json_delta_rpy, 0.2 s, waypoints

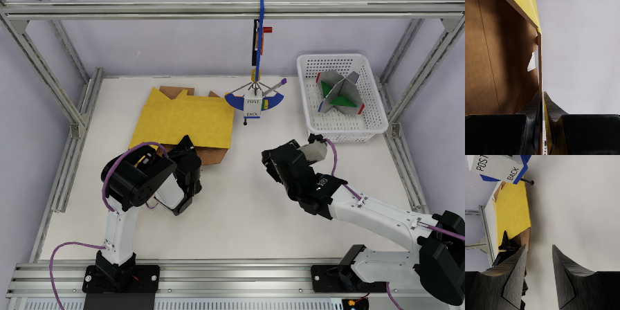R 293 -95 177, 87 11 -48, -32 -61 -72, 31. L 415 162 81, 92 38 -12, 14 -3 99, 3. Camera -167 1 954, 51 1 -86, 0 -100 -1

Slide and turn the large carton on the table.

{"right": {"grip": 0.36}, "left": {"position": {"x": 1.2, "y": -0.5, "z": 5.9}, "rotation": {"roll": -1.0, "pitch": -1.4, "yaw": 0.1}, "grip": 0.00}}
